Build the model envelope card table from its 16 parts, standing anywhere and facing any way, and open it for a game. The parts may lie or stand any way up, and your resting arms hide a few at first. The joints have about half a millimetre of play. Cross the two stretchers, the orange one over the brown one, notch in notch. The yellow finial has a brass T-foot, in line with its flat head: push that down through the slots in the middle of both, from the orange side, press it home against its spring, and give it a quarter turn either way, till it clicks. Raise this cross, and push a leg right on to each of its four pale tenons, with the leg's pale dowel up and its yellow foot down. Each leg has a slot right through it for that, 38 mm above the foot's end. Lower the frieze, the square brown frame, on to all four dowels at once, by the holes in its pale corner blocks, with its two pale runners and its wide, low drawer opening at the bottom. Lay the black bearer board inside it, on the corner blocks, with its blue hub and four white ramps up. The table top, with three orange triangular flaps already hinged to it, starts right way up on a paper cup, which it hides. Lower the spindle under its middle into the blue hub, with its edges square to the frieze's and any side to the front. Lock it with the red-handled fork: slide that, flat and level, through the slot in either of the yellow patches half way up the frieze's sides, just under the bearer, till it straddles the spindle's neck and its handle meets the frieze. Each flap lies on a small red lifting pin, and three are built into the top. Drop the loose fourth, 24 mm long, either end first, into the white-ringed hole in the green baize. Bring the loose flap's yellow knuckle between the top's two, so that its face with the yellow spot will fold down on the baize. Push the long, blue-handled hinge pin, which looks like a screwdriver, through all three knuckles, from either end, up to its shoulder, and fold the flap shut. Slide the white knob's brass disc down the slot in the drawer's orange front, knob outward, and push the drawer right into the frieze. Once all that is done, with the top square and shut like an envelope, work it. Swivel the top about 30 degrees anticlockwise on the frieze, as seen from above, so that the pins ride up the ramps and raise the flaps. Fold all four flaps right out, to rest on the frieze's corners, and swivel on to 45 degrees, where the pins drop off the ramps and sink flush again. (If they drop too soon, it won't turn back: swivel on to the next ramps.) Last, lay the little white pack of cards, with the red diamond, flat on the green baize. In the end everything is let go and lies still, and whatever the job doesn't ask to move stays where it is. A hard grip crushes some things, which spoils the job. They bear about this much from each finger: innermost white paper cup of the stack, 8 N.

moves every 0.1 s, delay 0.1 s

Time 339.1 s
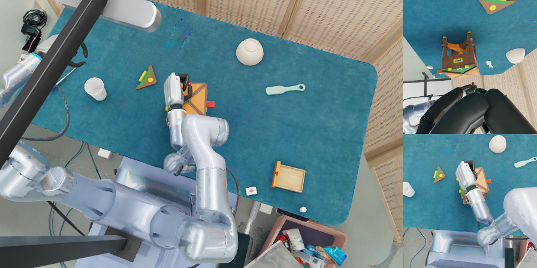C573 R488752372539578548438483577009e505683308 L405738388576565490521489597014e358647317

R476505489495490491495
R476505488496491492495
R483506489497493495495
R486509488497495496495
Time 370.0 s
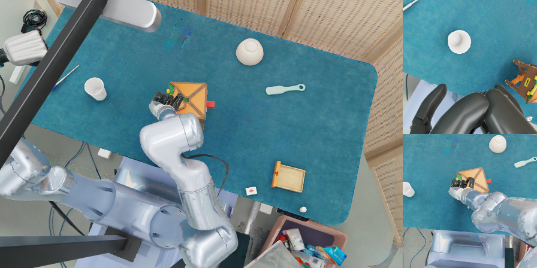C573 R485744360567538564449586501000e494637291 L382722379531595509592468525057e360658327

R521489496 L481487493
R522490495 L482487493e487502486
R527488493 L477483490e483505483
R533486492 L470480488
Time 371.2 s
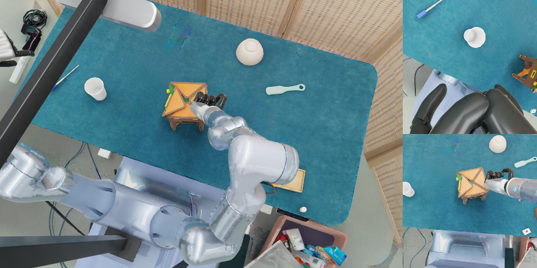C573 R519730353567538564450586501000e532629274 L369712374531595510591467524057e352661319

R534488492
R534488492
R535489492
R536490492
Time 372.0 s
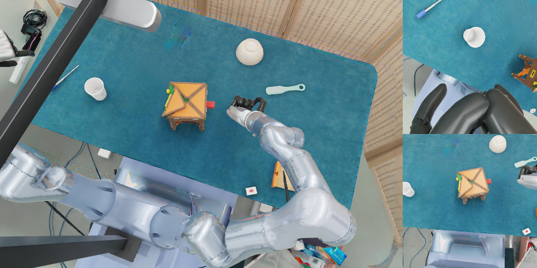C573 R547722346566538564450586501000e552636252 L369712374531595510591468524057e351661317

R536493491 Le496498494
R536494491
R533494492
R521496495
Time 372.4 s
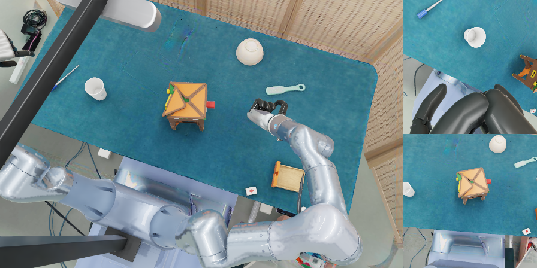C573 R561719342567538564450586501000e555638246 L368712374530595509591468525057e350661316

R516499496
R514500496
R515500496
R511499497
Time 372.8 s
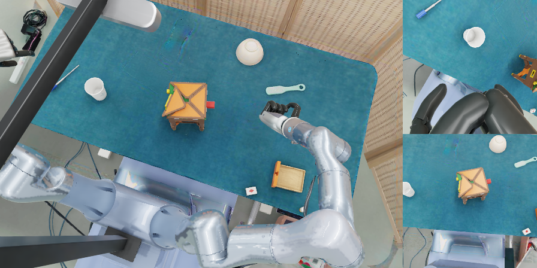C573 R568719340567538563450586501000e556639244 L369712374531595510591468524057e350661316

R509500498
R507500498
R506500499 Le497499494
R505500499 Le496499494
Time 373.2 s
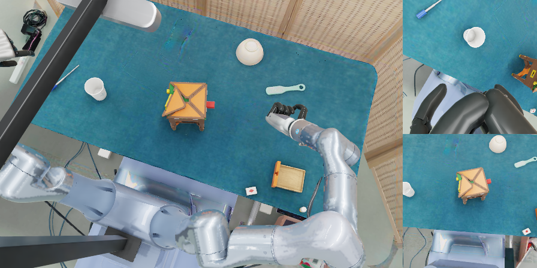C573 R571718339567538563450586501000e557640244 L369712374531595509591468524057e350661315

R505500499
R505500499
R503500500
hold
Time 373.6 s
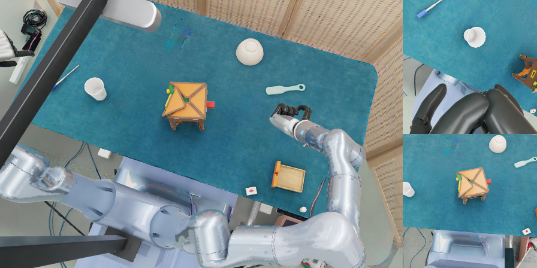C573 R574718338568538563450586501000e558641243 L369712374531595510591468524057e349661314

R498500501
R498500501
R498500501
hold
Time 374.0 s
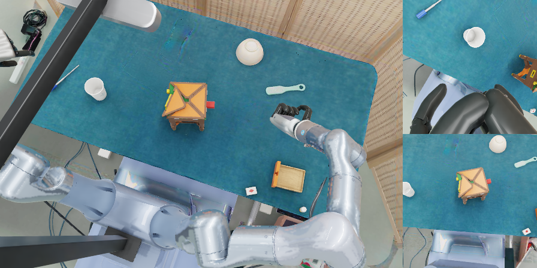C573 R574718339567539563449586502000e558641243 L369712374531595510592468524057e349661314

hold
hold
hold
L505502499492498499470
L509505498485495498470
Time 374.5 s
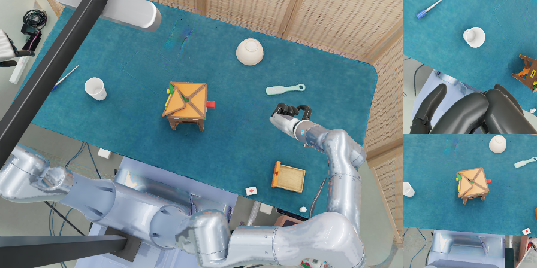C573 R573718339567539563449586502000e558641243 L369713374531595505591468527046e350659315

L511506498483494498486
L511506498482494498500
L512506498483494498500
L513507497483493498500
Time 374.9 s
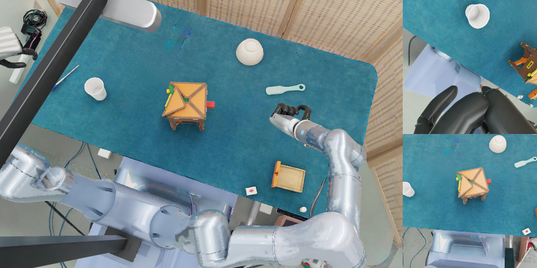C573 R573718339567539563449586501000e558641243 L374715372535592484587474543028e353654316

L513508496483492498500
L513508497483492498500
L513508497483492498500
L513508497484492498500
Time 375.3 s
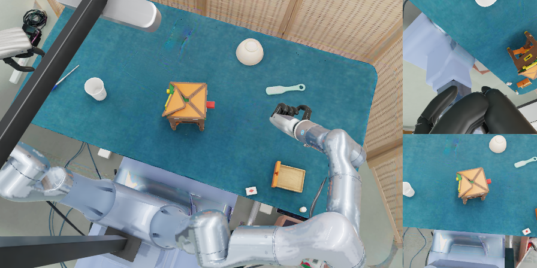C573 R573718339567539563449586501000e558641243 L379719370542584466579484558028e357648317

L514508497484492498500
L514508496484491497500
L514508496485490497500
L514509496485490498500
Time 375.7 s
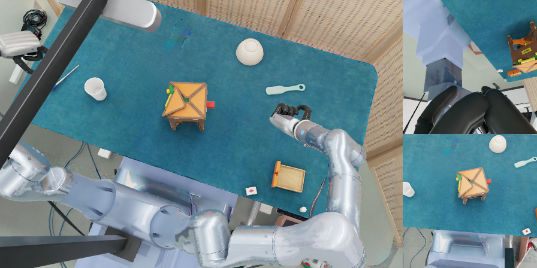C573 R573718339567539563449586501000e558641243 L385722369551572454570496571028e360645318

L515508497485490498500
L515508497485490498500
L515509496485489498500
L515510496486488498500
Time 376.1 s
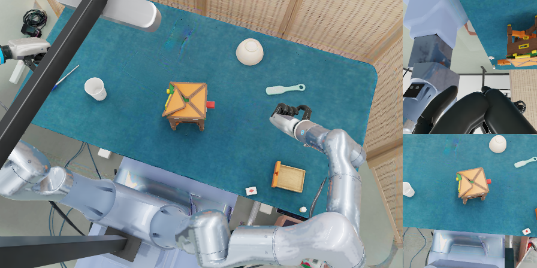C573 R573718339567539563449586501000e558641243 L391725367562559448558510581028e364641318

L515510496486488497500
L515509496486488497500
L516509496486488498500
L517509496487487498500
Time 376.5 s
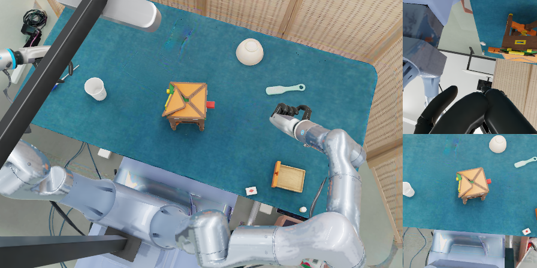C573 R573718339567539563449586501000e558641243 L398729365573545449544526586028e366639318

L517510496487487498500
L517510497487486497500
L517510497488486497500
L517510497488486498500
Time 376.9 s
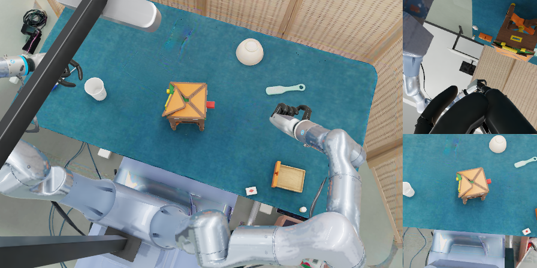C573 R573718339567539563449586501000e558641243 L405733363584533458528541587028e369636318

L518510497488486498500
L519510497489485498500
L519510496489485498500
L520510497489484497500
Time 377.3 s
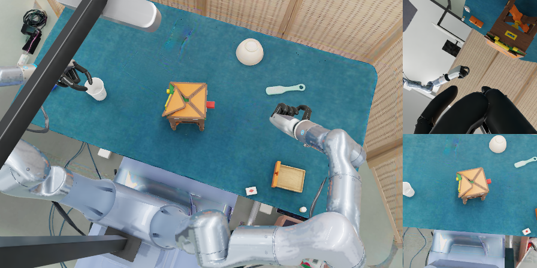C573 R573718339567539563449586501000e558641243 L413737362593524472511555583028e371635318

L521510497490484497500
L521511497490484498500
L521512499490484498500
L522512501490483497500
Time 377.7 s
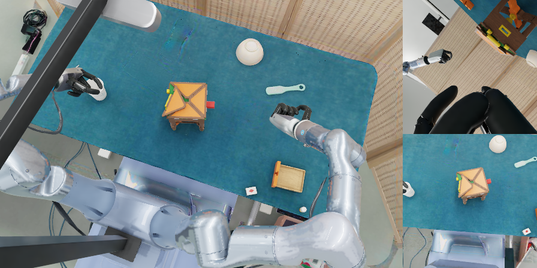C573 R573718339567539563449586501000e558641243 L421741361598519491495566575028e373634319

L522513506490482497500
L522514510490481497500
L525516513490481497500
L526518514490481497500
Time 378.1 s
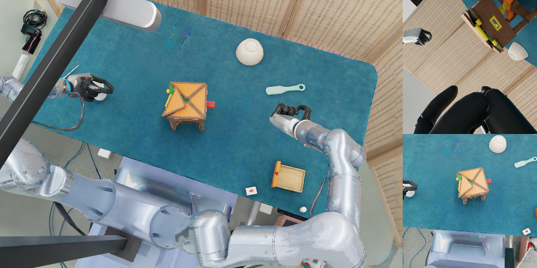C573 R573718339567539563449586501000e558641243 L429747365598516513479575562028e381636325

L530518512492483498500
L532518509494484499500
L524512504496490500500
L524511498496490500500
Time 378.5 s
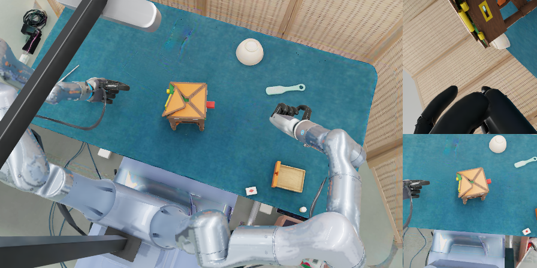C573 R573718339567539563449586501000e558641243 L441753368593515532470581550028e400640333

L528513498495487499500
L528513495496490500500
L526511491497490500500
L525509488497489500500
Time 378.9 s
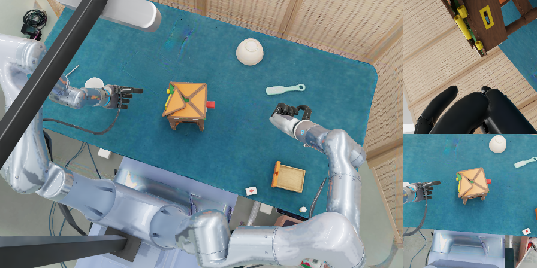C573 R573718339567539563449586501000e558641243 L451757368586516547463584539028e417642333

L524509486497490500500
L516506490498494500500
L512505491498496500500
L510504493499495500500
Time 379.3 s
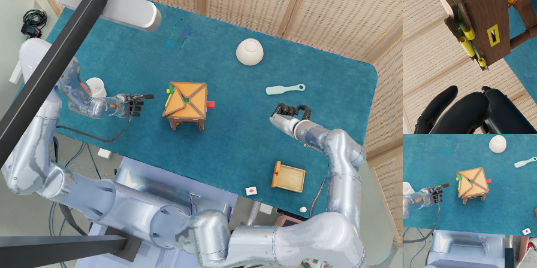C573 R573718339567539563449586501000e558641243 L458760363581518556459586531028e430644329

L511504492499496500500
L508503493
L507502495499498500500
L506502495
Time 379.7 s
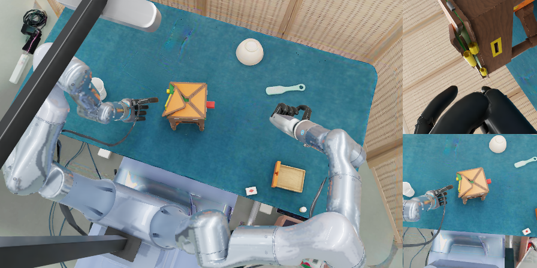C573 R573718339567539563449586501000e558641243 L462761361578519560458586528028e435644326

L506502495500498500500
L505502495500497501500
L505502496
L503501498e502501498
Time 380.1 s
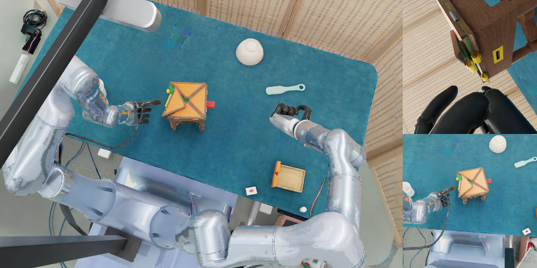C573 R573718339567539563449586501000e558641243 L464762359576519562457586527028e439645323

hold
L499499502
hold
hold
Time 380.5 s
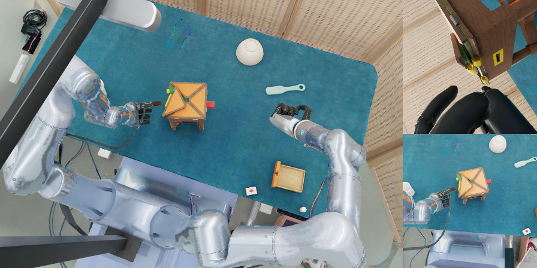C573 R573718339567539563449586501000e558641243 L464762359576519562457586527028e440645322

hold
L506503502
L511505502
L512506500
L506505500
L505504500
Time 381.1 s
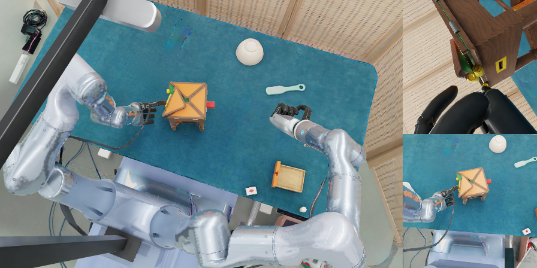C573 R573718339567539563449586501000e558641243 L468764359576519562457586527028e442647321

L505504500
L506503500
L505503500
L505503500
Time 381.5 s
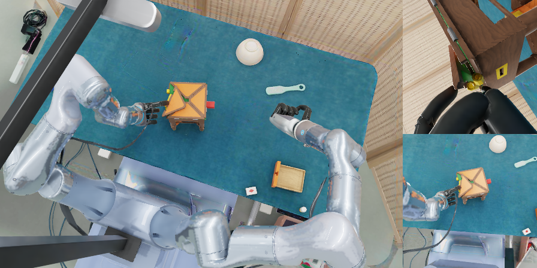C573 R573718339567539563449586501000e558641243 L471765360576519562457586527028e444648320

L505504500
L504503501
hold
hold
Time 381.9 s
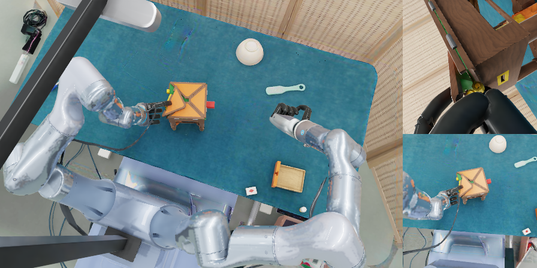C573 R573718339567539563449586501000e558641243 L473766360576519562457586527028e446649319

hold
hold
L499500499499500500471
L499500499499500500471
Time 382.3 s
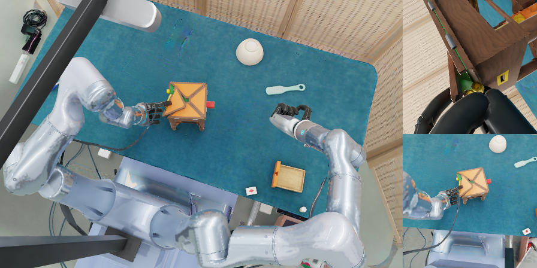C573 R573718339567539563449586501000e558641243 L473766360576519562457586527013e446649319

L500500500500500500490
L499501499500500500490
L499501499500500500491
hold
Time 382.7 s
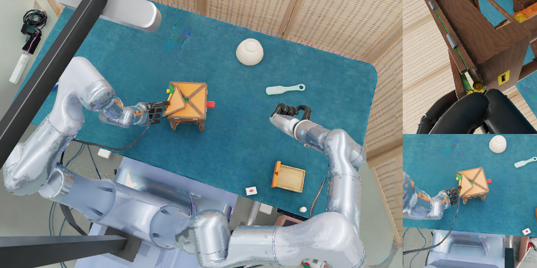C573 R573718339567539563449586501000e558641243 L473765360576519562457586527013e446649319

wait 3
L500499499
L500498499
L499496501499497499491
L499495503499494497491
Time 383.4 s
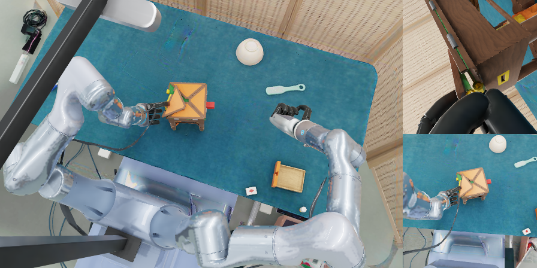C573 R573718339567539563449586501000e558641243 L472765359575520563457587525013e445648320

L499495505500490494491
L499496506499487492491
L499499506499485491491
L499500507499485491491
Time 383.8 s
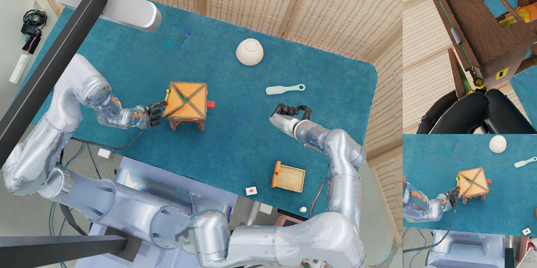C573 R573718339567539563449586501000e558641243 L471765361565515575461591516013e443649322

L499501505499489493491
L499500505500492495491
L501499504501496497491
L501499503
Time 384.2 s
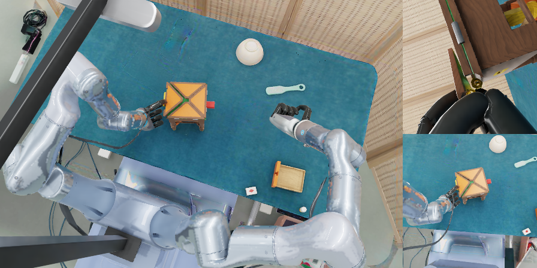C573 R573718339567539563449586501000e558641243 L470766362557512582466594510013e441651326

L502498502
L502498502
L503497502
L502497503
L502498502
L501498502
